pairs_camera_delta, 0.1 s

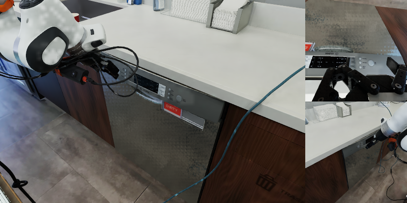R -167 -103 748, 29 37 89, -84 -36 42, 88. Camera 337, -1 -77 -63

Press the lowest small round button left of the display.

position x=-3 y=+5 z=-14 rotation rx=-1.4 ry=+0.1 rz=-0.2 grip=+1
